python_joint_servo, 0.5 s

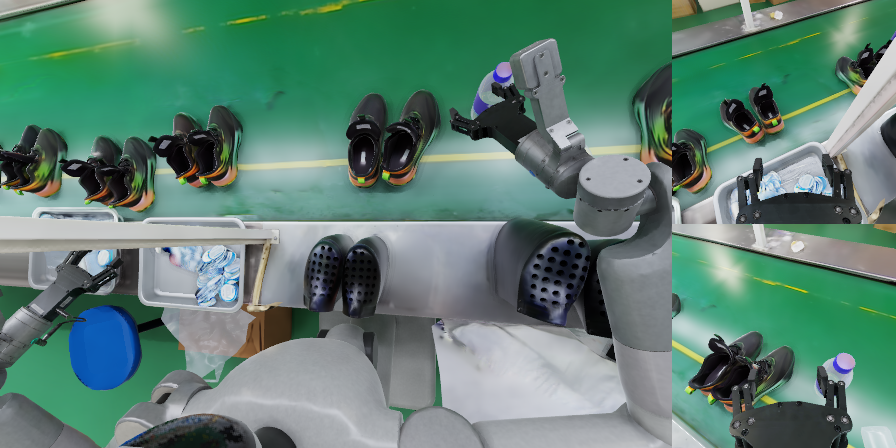R joints 39 75 -27 -102 79 48 13, 535 -275 294, 69 46 -55, 52 -85 -7, 70. L joints 71 47 -107 -122 -57 58 -63, 254 430 365, 76 -29 -59, -36 -93 0, 70. Camera 306 -193 876, 4 26 -96, 3 -96 -26
right.servo_j([0.684, 1.312, -0.475, -1.784, 1.381, 0.840, 0.223])
right.gripper.move(0.070)
left.servo_j([1.237, 0.829, -1.872, -2.126, -0.994, 1.014, -1.108])
left.gripper.move(0.070)

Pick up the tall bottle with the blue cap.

right.servo_j([0.906, 1.388, -0.761, -1.743, 1.450, 0.807, 0.081])
